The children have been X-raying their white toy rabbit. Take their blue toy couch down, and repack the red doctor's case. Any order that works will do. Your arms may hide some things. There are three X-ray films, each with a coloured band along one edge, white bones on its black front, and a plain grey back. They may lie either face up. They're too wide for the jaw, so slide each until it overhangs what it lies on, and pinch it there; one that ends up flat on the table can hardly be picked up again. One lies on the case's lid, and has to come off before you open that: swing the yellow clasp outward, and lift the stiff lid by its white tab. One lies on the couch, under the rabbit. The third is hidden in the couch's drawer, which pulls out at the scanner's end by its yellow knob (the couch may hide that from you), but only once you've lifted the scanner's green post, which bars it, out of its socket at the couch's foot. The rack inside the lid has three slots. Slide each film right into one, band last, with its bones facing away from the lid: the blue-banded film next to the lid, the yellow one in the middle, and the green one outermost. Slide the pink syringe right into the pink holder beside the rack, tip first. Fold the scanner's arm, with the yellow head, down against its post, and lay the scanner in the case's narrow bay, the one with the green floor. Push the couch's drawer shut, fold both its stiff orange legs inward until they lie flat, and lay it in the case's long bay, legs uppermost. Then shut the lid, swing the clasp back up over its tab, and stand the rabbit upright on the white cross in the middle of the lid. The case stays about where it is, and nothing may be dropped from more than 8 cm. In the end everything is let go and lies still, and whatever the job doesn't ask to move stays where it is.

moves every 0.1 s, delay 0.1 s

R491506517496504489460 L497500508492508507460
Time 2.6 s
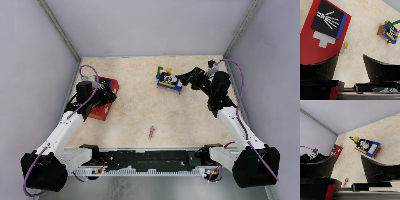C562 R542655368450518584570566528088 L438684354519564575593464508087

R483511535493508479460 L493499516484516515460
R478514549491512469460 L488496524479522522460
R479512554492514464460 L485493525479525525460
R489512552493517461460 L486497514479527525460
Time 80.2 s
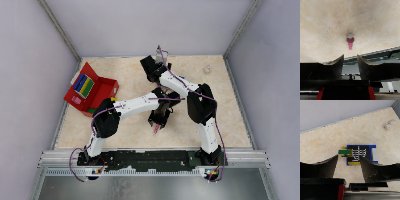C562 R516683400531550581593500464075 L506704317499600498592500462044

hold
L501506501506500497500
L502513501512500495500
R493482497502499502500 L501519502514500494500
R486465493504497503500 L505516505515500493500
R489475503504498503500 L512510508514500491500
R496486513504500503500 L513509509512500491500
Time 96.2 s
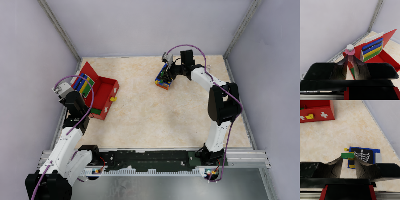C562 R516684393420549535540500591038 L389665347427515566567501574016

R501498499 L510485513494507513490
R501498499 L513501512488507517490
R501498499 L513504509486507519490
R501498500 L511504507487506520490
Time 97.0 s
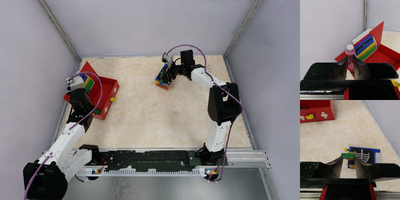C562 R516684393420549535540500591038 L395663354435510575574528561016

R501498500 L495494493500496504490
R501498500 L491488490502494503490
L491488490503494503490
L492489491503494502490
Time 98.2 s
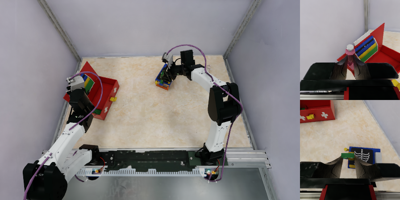C562 R516684393420549535541501591038 L394661353434507575573531562016

R500498502 L496496494501496501490
R500498502 L496496494501496501490
R500498502 L496496494501496501490
R500498502 L496496494501496501490
R500498502 L496496494501496501490
R500498501 L497496495501497501490
R500498502 L497496496
R500498502 L498497498
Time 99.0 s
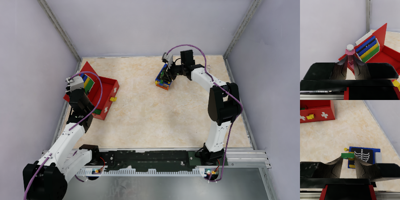C562 R516684392420549535541501591038 L394660352432506573571531564016

R500498502
R500498501
R500498501
R500498501 L501507501499500501490
R500498502 L501515502497500501490
R500498501 L502519501497500501490
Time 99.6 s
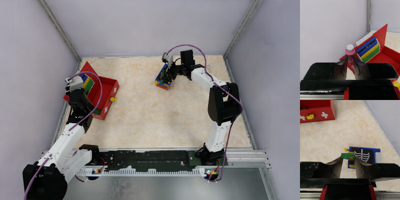C562 R516684392420549535541501591038 L393660352431505572570530564016

R500498501 L502523501496501501490
R500498501 L503520500497501501490
R500498502 L503516500
R500498502 L503512501
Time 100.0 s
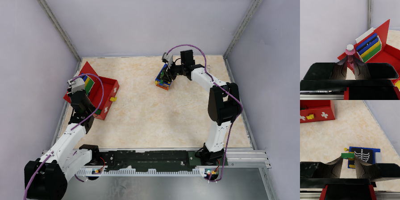C562 R516684392420549535541501591038 L393664352431506572570532564016

R500498502 L503510501
R500498502 L502504500500500500490
R500498502 L501499500501500500490
R500498501
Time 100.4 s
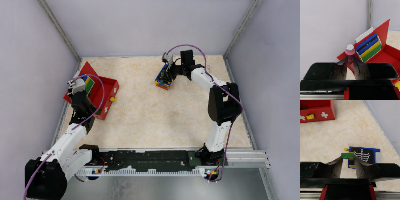C562 R516684392420549535541501591038 L393664352431505572569531565016

R500498501
R500498501
R500498501
R500499501
R500498501
R500498501
hold
R500498501
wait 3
R500499501
L498504498499501499490
L497506496
L496506495500502499490
L495507496
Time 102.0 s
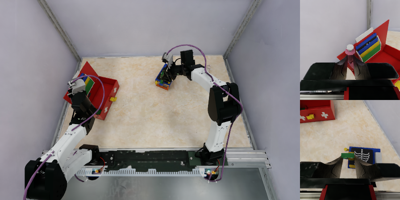C562 R516684392420549535541501591038 L394664351431505572570531565016

L496508498
L497509500
L498508500
L497506499
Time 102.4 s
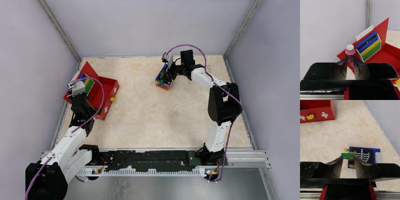C562 R516684392420549535541501591038 L393666350433505574571530563016

L500508502499498499490
L504512504498498498490
L507506507500498497490
L509497509503498496490
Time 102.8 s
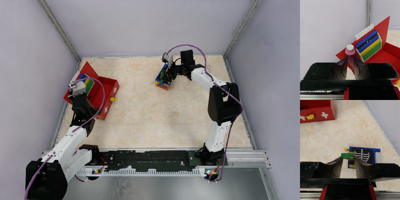C562 R516684392420549535541501591038 L393667350431505573570531564016

L509496509503500496490
L508497509502502496490
L505497506506503489490
L501497503510503483490
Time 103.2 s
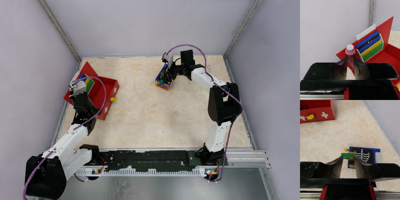C562 R516684392420549535541501591038 L393667350428504569567530568016

L499499502512502478490
L498502502512502476490
L497506502510501478490
L497509501509501480490
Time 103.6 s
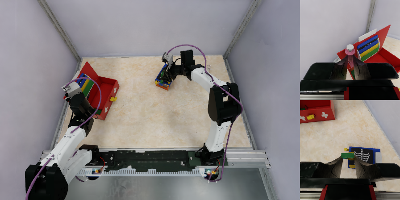C562 R516684392420549535541501591038 L392667349429508570570510570016

L500507502506501485490
L501505502503502490490
L502509502499502494490
L502513502496502497490
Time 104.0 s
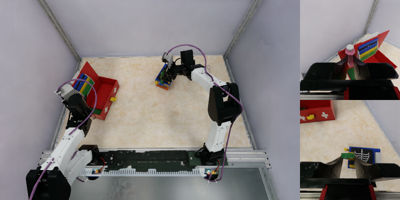C562 R516684392420549535541501591038 L391667349429510570570496571016

L502512502496502498490
L502512502496502498490
L502512502496502498490
L502512502496502498490
L502512502496502498490
L502512502496502498490
L502511502496502498490
L503509501497502498490
L503509501497502498490
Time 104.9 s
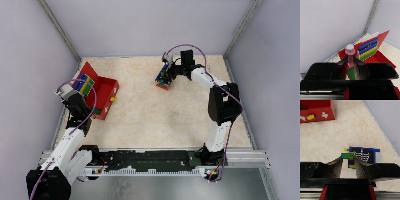C562 R516684392420549535541501591038 L391668349429511570570495571016

L502506500497501499490
hold
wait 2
L501502500499501499519
L502503500498502499519
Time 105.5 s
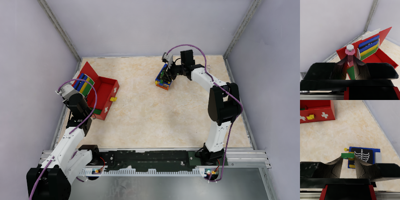C562 R516684392420549535541501591038 L391670349430513570570497571016

L504501497499501499518
L504499493499499500500
L503492491500498500500
L504486492502497501500
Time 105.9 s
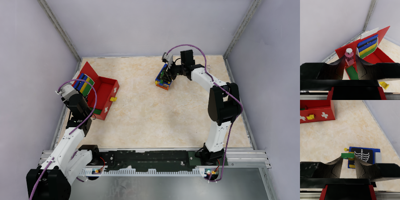C562 R516684392420549535541501591038 L393671349432514572572496569033

L503473490501497501500
L503461489502497501500
L504448488503497500500
L506441487504497500500
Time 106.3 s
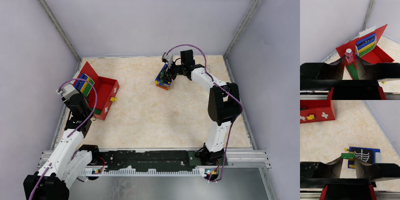C562 R516684393420549535541501591038 L395667347433516573573497568033

L526463501501506498500
L544488515497515496500
L557507525495521494500
L561511530496523493500
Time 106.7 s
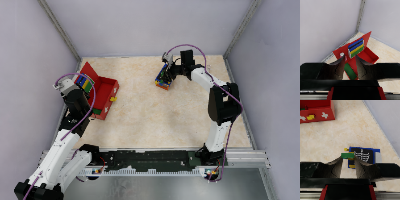C562 R516684393420549535541501591038 L405657349442516580580493559033

L564504534501524491500
L566494536506525488500
L568487538508525486500
L570481541510525485500
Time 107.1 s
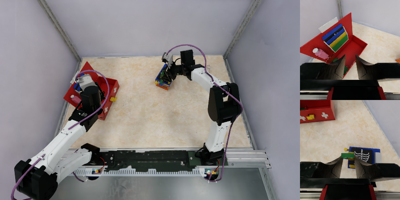C562 R516684393420549535541501591038 L425669358466530589593494537033

L573481543509526484500
L574482542509527484500
L574481542508527484500
L576479542508528483500
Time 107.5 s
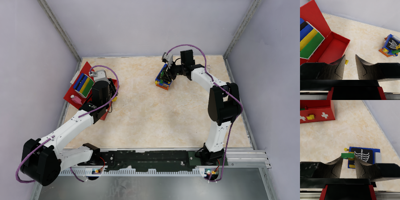C562 R516684393420549535541501591038 L445674368494537593598483513033

L578477542508528483500
L579477542507528483500
L579478540507529483500
L579478540506529483500
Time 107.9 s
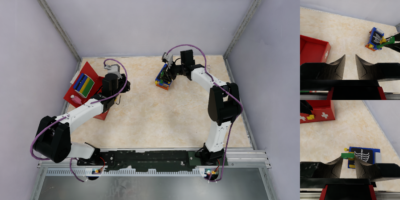C562 R516684393420549535541501591038 L465680379523541588595471489033

L578479538505529483500
L579479537504529483500
L577483534502529484500
L575487530500528486500
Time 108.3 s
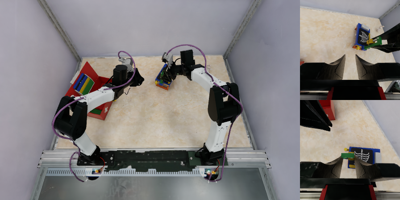C562 R516684393420549535541501591038 L486684389550542576584457468033

L566491525501524488500
L557496520501519490500
L544498515504513492500
L535496515506508494500
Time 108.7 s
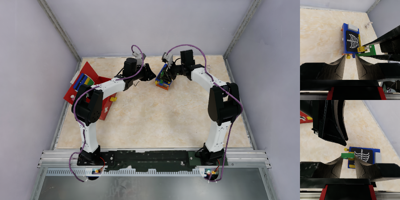C562 R516684393420549535541501591038 L504688398569539561571446454033

L525491513508504495500
L520483515510502495500
L510477514511500496500
L503476514510498497500
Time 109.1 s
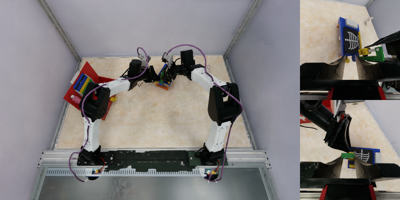C562 R516684393420549535541501591038 L510695398573540556568444453033

L502477513510498497500
L502477513510498497500
L502477513510498497500
L502478513510498497500
L502478513510498497500
L502479512509498498500
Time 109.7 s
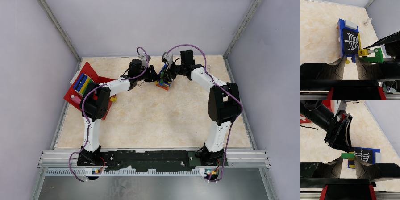C562 R516684393420549535541501591038 L510694399573539556567444452033

L501481511508498498500
L501482510507498499500
L501482510507498499500
L501482510507498499500
L501482510507498498500
L501482510507498498500
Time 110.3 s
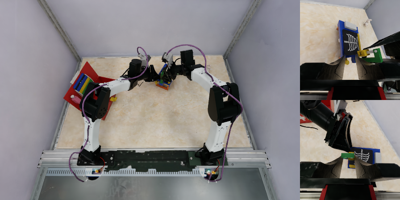C562 R516684393420549535541501591038 L510693399573538557567444452033

L501482509507499498500
L501483509507499498500
L501483508507499499500
L501483508507499499500
L501484508506499499500
L501483508506499499500
L501484508506499499500
L501484508506499499500
L501484508506499499500
L502483508506499499500
L501484508506499499500
L502485507506499499500
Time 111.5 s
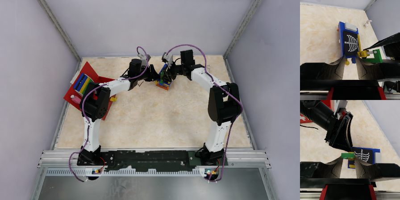C562 R516684393420549535541501591038 L510693400572537558568444452033

L501487506505500499500
L501487505505500499500
L501487505505500499500
L502487505505500499500
L502487505505500499500
L501487505505500499500
L501487505505500499500
L502487505505500499500
L501487505505500499500
L501487505505500499500
L502487505505500499500
L502487505505500499500
L502487505505500499500
L501487505505500499500
L501487505505500499500
L501487505505500499500
L501488505505500499500
L501488505505500499500
L501489504504500499500
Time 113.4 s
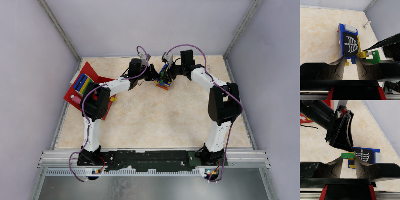C562 R516684393420549535541501591038 L510691401572536559568445451033

L501491503503500499500
L500492503503500499500
L500492503503500499500
L500492502
L500493502
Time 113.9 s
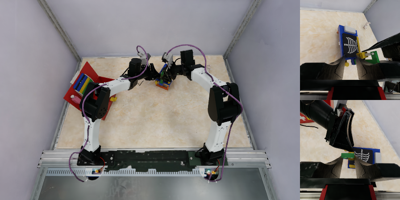C562 R516684393420549535541501591038 L510691401572535559567445450033

L500493502
L500493502
L500494502
R502499503500502500490 L501505501501502500466
R503499505501505499490 L503517501501504501466
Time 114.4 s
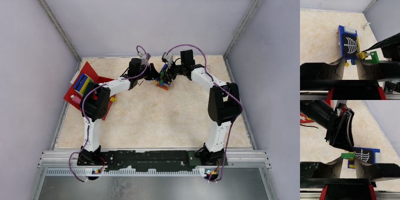C562 R516684393420549535541501591038 L510691401572535560567445450028

R503499505501507499490 L501523503501504501478
R503499504502508499490 L498529505500503501500
R502499503502507499490 L496536500498503501500
R502498503502505499490 L494538495497503502500
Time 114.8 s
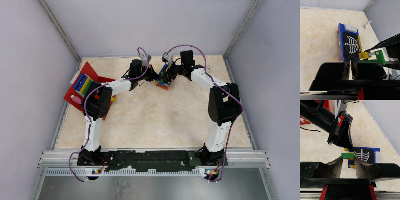C562 R516684393421549538544501590038 L511695402573535558566446448000

R502498503501504499490 L493534494497502501500
R502499503501503499490 L491538492496502502500
R501491504503502498490 L491537491494501503500
R500484505504502496490 L491537491493501504500
